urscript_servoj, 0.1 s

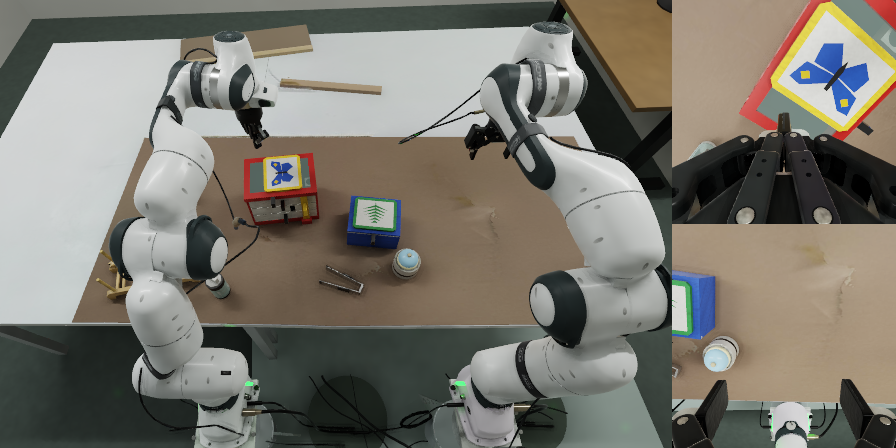R joints -1 -4 2 -91 1 83 1, 507 -350 379, -6 0 -100, 3 -100 -1, 87. L joints -4 19 -10 -74 4 91 38, 645 292 286, -2 0 -100, -75 -66 1, 0. Camera -143 49 1130, 51 0 -86, 0 -100 -1
servoj([-0.0119, -0.0644, 0.0396, -1.5799, 0.0196, 1.4521, 0.0172]) # right
rq_move(1) # right
servoj([-0.0643, 0.3396, -0.1664, -1.2841, 0.0615, 1.5924, 0.6581]) # left
rq_move(255) # left

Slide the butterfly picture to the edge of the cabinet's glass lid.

servoj([-0.0855, 0.4733, -0.2131, -1.1589, 0.1180, 1.6160, 0.9582]) # left
